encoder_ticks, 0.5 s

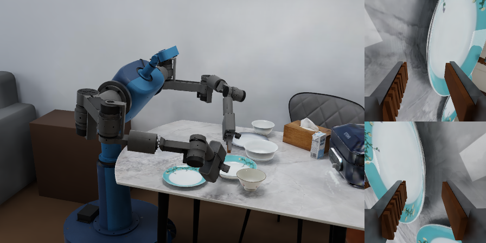R joints 33 50 -58 129 66 16, 641 -233 47, 13 67 -73, -14 -72 -68, 29. L joints -37 80 -58 72 -49 120, 621 -8 54, 23 -65 -73, 25 -68 69, 30. Base. Head 0 67. Camera 999 -1646 796, -33 88 -34, 94 35 0
2419,2611,1390,3514,2797,2235,29,1624,2960,1388,2864,1491,3411,30,0,0,2048,2049,2810

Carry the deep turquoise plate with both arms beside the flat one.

2409,2624,1397,3511,2786,2235,30,1638,2987,1421,2868,1498,3422,30,0,0,2048,2048,2810
